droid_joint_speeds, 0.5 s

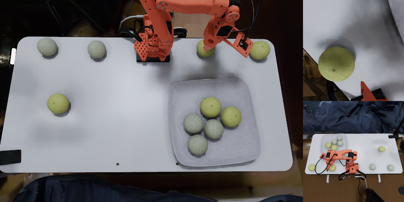R joints -88 -23 33 79 66, 4 152 69, 3 1 -100, 86 -51 2, 71. Camera 269 -19 531, -23 3 -97, 2 100 2

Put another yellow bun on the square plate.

[0.00, 0.09, 0.16, -0.26, 0.00, 0.38]
